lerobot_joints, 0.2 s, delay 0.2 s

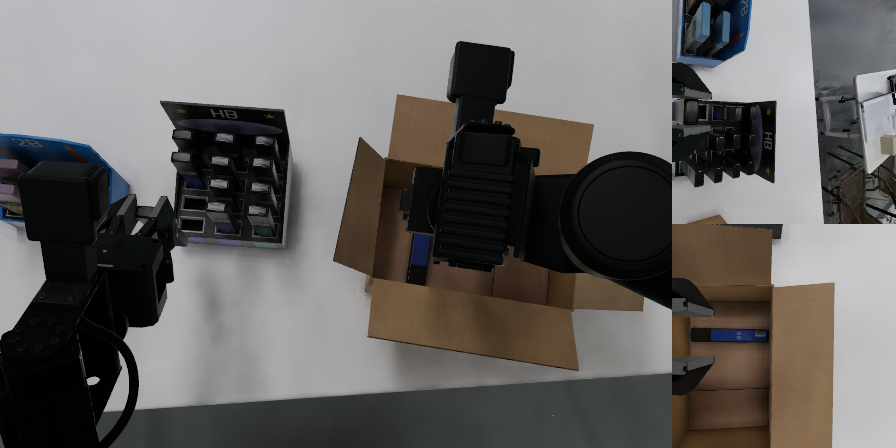R joints -80 -32 94 -89 -151 19 -72, 492 -82 165, 20 -4 -98, -15 -99 1, 35. L joints -56 65 -71 -127 105 21 62, 475 197 224, 71 -5 -71, -7 -100 -1, 23. Camera 326 28 803, 24 -1 -97, 0 -100 0
{"right_j1.pos": -80.0, "right_j2.pos": -32.0, "right_j3.pos": 94.0, "right_j4.pos": -89.1, "right_j5.pos": -151.1, "right_j6.pos": 18.8, "right_j7.pos": -72.2, "right_grip.pos": 33, "left_j1.pos": -55.8, "left_j2.pos": 65.3, "left_j3.pos": -71.3, "left_j4.pos": -126.7, "left_j5.pos": 105.1, "left_j6.pos": 20.7, "left_j7.pos": 61.7, "left_grip.pos": 21}

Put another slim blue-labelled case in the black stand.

{"right_j1.pos": -78.1, "right_j2.pos": -30.7, "right_j3.pos": 95.0, "right_j4.pos": -86.9, "right_j5.pos": -149.1, "right_j6.pos": 18.3, "right_j7.pos": -70.0, "right_grip.pos": 32, "left_j1.pos": -53.8, "left_j2.pos": 63.7, "left_j3.pos": -72.8, "left_j4.pos": -123.8, "left_j5.pos": 101.1, "left_j6.pos": 19.0, "left_j7.pos": 59.5, "left_grip.pos": 10}
